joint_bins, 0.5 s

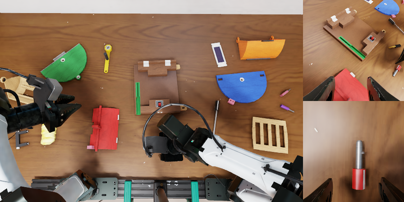R joints 53 85 36 -21 -16 -40, 139 1 30, -1 43 -90, 100 6 2, 48. L joints 36 78 65 -85 57 83, 242 259 232, 46 -69 -55, -72 -66 22, 34. Camera 63 34 786, 32 0 -95, 1 -100 0

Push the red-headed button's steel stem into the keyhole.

130 137 127 139 129 130 132 128 128 128 128 128 128 94
